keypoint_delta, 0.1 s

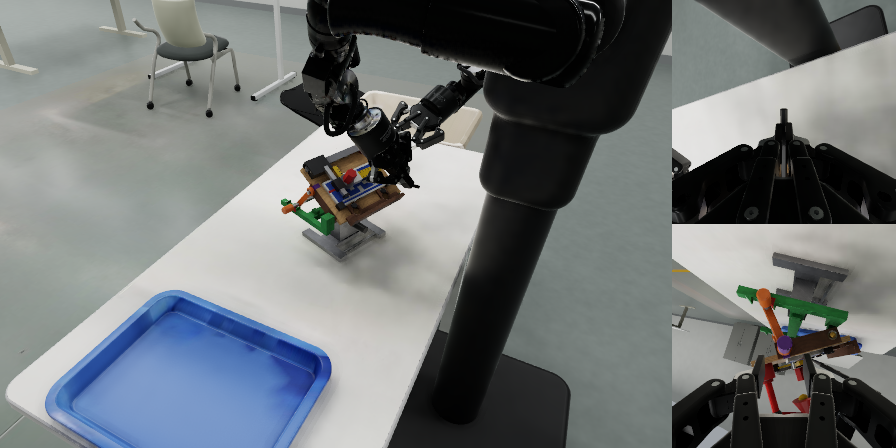R 141 495 965, -72 48 -50, 66 26 -71, 40. L 145 490 795, 55 82 13, -53 47 -71, 6. Camera 677, 0 60 80, 100 -1 0

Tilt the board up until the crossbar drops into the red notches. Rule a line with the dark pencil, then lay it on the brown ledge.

R500500500497499503503501497 L508499508504497504497503495
